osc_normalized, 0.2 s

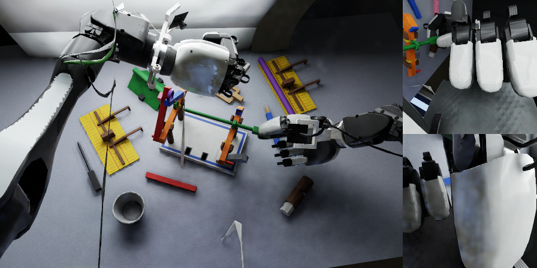R 438 -101 110, 37 93 -1, 0 1 100, 12, tips 23 91 78, 27 57 84, 23 74 8, 40 72 -2, 58 70 -13. L 566 -20 200, 39 -34 -86, -53 -85 9, 90, tips 30 -132 70, 34 -18 82, 15 -76 6, 30 -74 -6, 46 -72 -18. Camera 166 40 744, 40 -2 -92, -6 -100 0

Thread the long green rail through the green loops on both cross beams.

[0.014, 0.033, -0.001, 0.000, 0.000, 0.000, 1.00, 0.000, 0.000, 0.000, 0.000, 0.000, 0.000, 0.000, 0.000, 0.000, 0.000, 0.000, 0.000, 0.000, 0.000, 0.000, 0.000, 0.000, 0.000, 0.000, 0.000, 0.000, -0.97, 0.000, 0.000, 0.000, 0.000, 0.000, 0.000, 0.000, 0.000, 0.000, 0.000, 0.000, 0.000, 0.000, 0.000, 0.000]
